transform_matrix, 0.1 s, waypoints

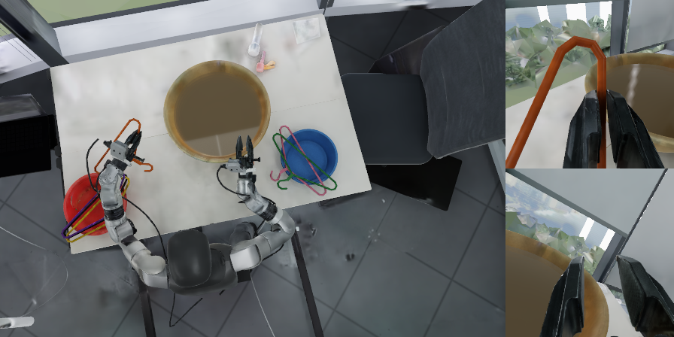R 376 -210 273, 94 -16 29, -28 -84 46, 26. L 454 127 301, 80 -60 -8, -60 -80 -6, 7. Camera 25 -171 1478, 20 -4 -98, -20 -98 0
right matrix: -0.168 -0.281 0.945 0.376 0.516 -0.842 -0.159 -0.210 0.840 0.461 0.287 0.273; gripper: 0.026
left matrix: 0.029 -0.601 0.799 0.454 -0.097 -0.797 -0.596 0.127 0.995 -0.061 -0.081 0.301; gripper: 0.007

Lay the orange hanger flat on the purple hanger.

right matrix: -0.045 -0.326 0.944 0.370 0.389 -0.877 -0.284 -0.239 0.920 0.354 0.166 0.253; gripper: 0.027
left matrix: 0.193 -0.613 0.766 0.448 -0.154 -0.790 -0.593 0.149 0.969 -0.004 -0.247 0.271; gripper: 0.000
